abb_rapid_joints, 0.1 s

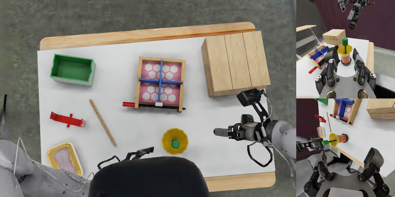R joints -120 -32 105 -119 -1 -4 56, 279 -253 190, 26 63 -73, 22 -77 -60, 120. L joints 29 -68 55 -94 15 41 68, 206 -36 170, 46 -89 3, -88 -46 -7, 42. Camera 186 -9 1345, 17 -1 -99, -8 -100 0
T_ROB_R: MoveAbsJ [-119.7,-32.4,104.9,-118.5,-0.6,-4.3,56.0], vmax, fine, tool0;
T_ROB_R: g_MoveTo 119.5;
T_ROB_L: MoveAbsJ [28.7,-68.4,54.7,-93.9,15.0,40.8,67.9], vmax, fine, tool0;
T_ROB_L: g_MoveTo 41.8;

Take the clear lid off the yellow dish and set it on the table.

T_ROB_R: g_MoveTo 120.6;
T_ROB_L: MoveAbsJ [24.4,-65.8,58.6,-95.4,18.8,38.8,65.9], vmax, fine, tool0;
T_ROB_L: g_MoveTo 58.3;
